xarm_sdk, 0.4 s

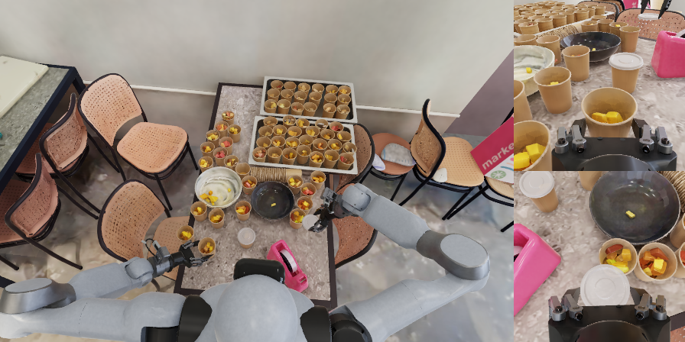R 457 -210 117, 12 35 -93, 95 -32 0, 74. L 335 209 57, 52 -69 -50, -80 -60 0, 64. Camera -101 6 1298, 56 2 -83, 7 -100 2
right.set_servo_cartesian([457.4, -209.6, 117.0, 180.0, -22.0, 71.6])
right.set_gripper_position(704)
left.set_servo_cartesian([335.2, 208.8, 57.2, -179.8, -59.8, -53.6])
left.set_gripper_position(603)

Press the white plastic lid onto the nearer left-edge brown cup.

right.set_servo_cartesian([454.2, -196.4, 126.0, 179.9, -22.1, 71.7])
right.set_gripper_position(616)
left.set_servo_cartesian([342.2, 188.6, 57.3, -179.6, -60.0, -53.8])
left.set_gripper_position(511)
